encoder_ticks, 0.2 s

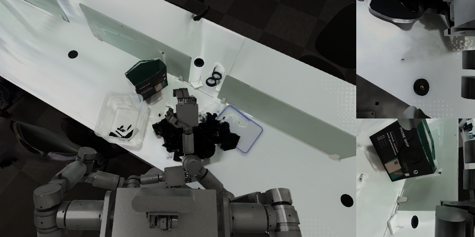R joints -103 124 -153 94 45 42 94, 498 -17 369, 58 44 -68, -80 46 -38, 55, tips -59 -59 141, -73 -122 139, -49 -141 138, -6 -90 63. L joints -121 -90 19 79 106 -27 51, 166 -82 82, -4 -15 -99, 54 -84 10, 49, tips -58 81 129, -65 136 125, -43 162 129, -11 105 32. Camera 46 -25 1348, 35 -1 -94, 2 -100 1
879,3454,312,3115,2560,2521,3114,55,-59,-59,141,-73,-122,139,-49,-141,138,-6,-90,63,667,1019,2259,2945,3250,1739,2629,49,-58,81,129,-65,136,125,-43,162,129,-11,105,32

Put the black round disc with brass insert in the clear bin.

879,3454,312,3115,2560,2521,3114,57,-59,-60,140,-72,-121,139,-49,-141,138,-6,-90,63,669,1018,2258,2945,3245,1743,2629,52,-58,82,129,-65,135,125,-42,161,129,-11,105,32
